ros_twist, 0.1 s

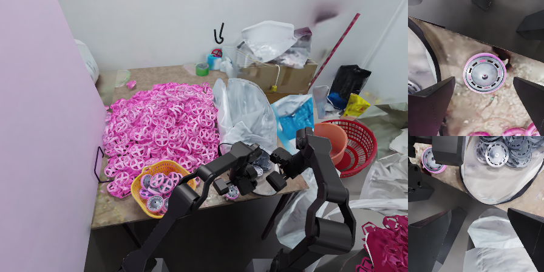R 306 -271 152, 16 18 -97, 61 -79 -4, 73. L 328 -109 42, 0 1 -100, -49 87 1, 75. Camera -124 31 836, 69 -1 -72, 0 -100 2

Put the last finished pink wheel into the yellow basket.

right_twist: {linear: {x: 0.000, y: 0.000, z: 0.000}, angular: {x: 0.00, y: 0.00, z: 0.00}}
right_gripper: {position: 0.074}
left_twist: {linear: {x: 0.009, y: 0.001, z: -0.035}, angular: {x: 0.00, y: 0.00, z: 0.00}}
left_gripper: {position: 0.076}
